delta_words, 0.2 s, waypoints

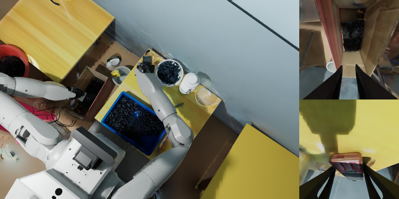R 1 1446 429, 16 92 35, -97 8 23, 63. L -456 1578 273, 7 99 12, -88 0 48, 30. Camera 1962, 1 99 15, 100 -1 0

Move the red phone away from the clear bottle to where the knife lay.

R left 4 up 22 near 6 tipaway 0 close 20 L right 0 open 1
